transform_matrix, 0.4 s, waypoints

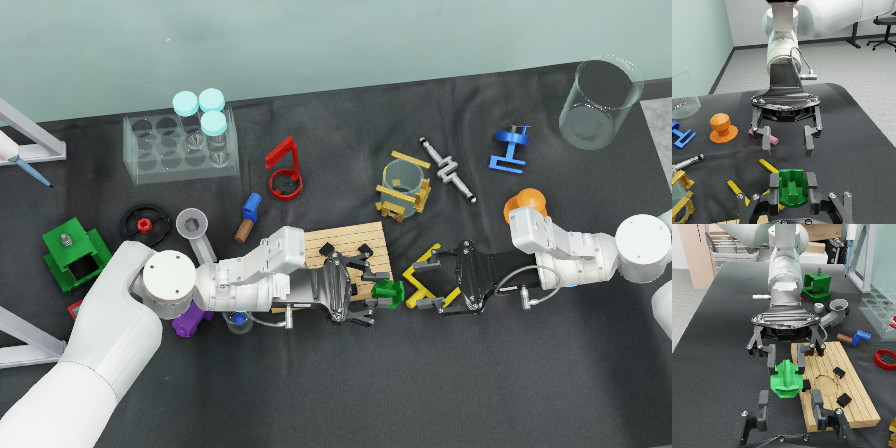R 463 -87 118, 6 95 -29, 100 -4 7, 40. L 463 -23 115, -3 -98 -22, -100 5 -7, 25. Camera 86 69 1083, 44 -5 -90, -11 -99 0
right matrix: -0.054 0.997 0.055 0.463 0.296 -0.037 0.954 -0.087 0.954 0.068 -0.293 0.118; gripper: 0.040
left matrix: -0.075 -0.997 -0.034 0.463 -0.214 0.050 -0.976 -0.023 0.974 -0.066 -0.217 0.115; gripper: 0.025

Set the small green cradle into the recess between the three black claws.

right matrix: -0.056 0.997 0.051 0.462 0.296 -0.032 0.955 -0.062 0.953 0.068 -0.294 0.110
left matrix: -0.075 -0.997 -0.035 0.463 -0.213 0.050 -0.976 -0.023 0.974 -0.066 -0.216 0.115; gripper: 0.000
